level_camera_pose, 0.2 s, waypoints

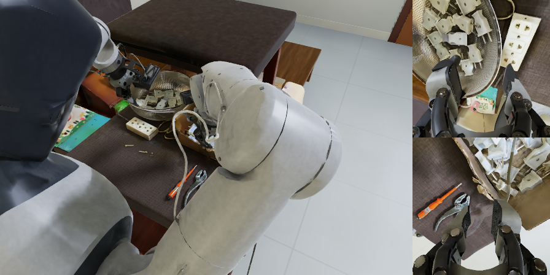R 13 597 582, -5 95 31, 92 -7 37, 28. L -221 588 777, 35 91 21, -36 34 -87, 52. Camera 714, 0 71 71, 100 0 0
R503649396495595531592493537028 L445647444535591521464534413052

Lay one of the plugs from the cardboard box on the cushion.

R500651403493596529587492549032 L438645443535592520466532412053
